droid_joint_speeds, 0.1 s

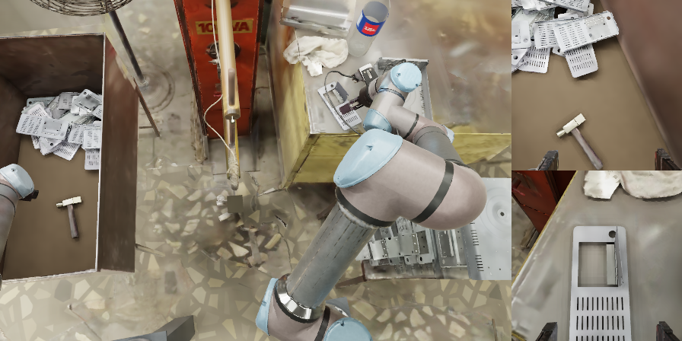R joints 53 -48 93 -144 -77 126, 674 -515 78, 25 8 -97, 32 -95 0, 87. L joints 112 -62 105 -135 -106 -130, 521 530 125, 11 -24 -97, -47 -87 16, 87. Camera 179 -32 1147, 28 -10 -95, -17 -98 5

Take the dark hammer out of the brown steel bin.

[0.00, 0.00, 0.00, 0.00, 0.00, 0.00, 0.00, -0.09, 0.72, 0.04, -0.83, 0.21, -0.91, 0.00]
